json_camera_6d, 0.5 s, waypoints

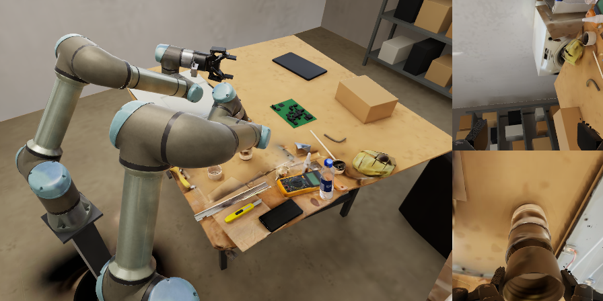R 85 -71 1305, 30 39 87, -76 -45 47, 58. L 35 -335 1266, 98 21 -4, -11 65 75, 87. Camera 993, 0 -72 -69
{"right": {"position": [0.085, -0.071, 1.305], "rotation": [-0.574, 0.803, -0.159, -0.761, -0.452, 0.466], "gripper": 0.058}, "left": {"position": [0.035, -0.335, 1.266], "rotation": [-0.185, 0.733, -0.655, -0.107, 0.647, 0.755], "gripper": 0.087}}

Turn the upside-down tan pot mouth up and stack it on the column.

{"right": {"position": [0.087, -0.067, 1.308], "rotation": [-0.574, 0.802, -0.164, -0.761, -0.448, 0.470], "gripper": 0.088}, "left": {"position": [0.035, -0.335, 1.266], "rotation": [-0.185, 0.733, -0.655, -0.108, 0.647, 0.755], "gripper": 0.087}}
